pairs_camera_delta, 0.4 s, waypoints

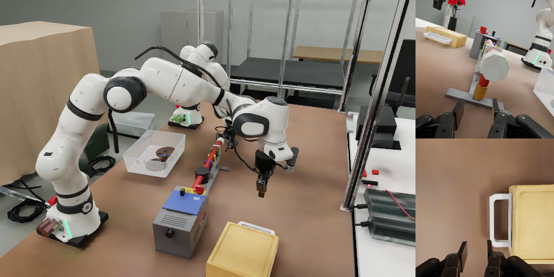R 205 198 1108, 0 88 47, -39 44 -81, 34. L 84 52 1654, -34 59 -73, -91 -41 10, 44. Camera 890, 0 -88 -47

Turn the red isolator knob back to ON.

R: position x=-144 y=-49 z=+26 rotation rx=+0.4 ry=-3.0 rz=-1.3 grip=+1 | L: position x=+1 y=-1 z=-1 rotation rx=+0.0 ry=+0.0 rz=+0.0 grip=-1
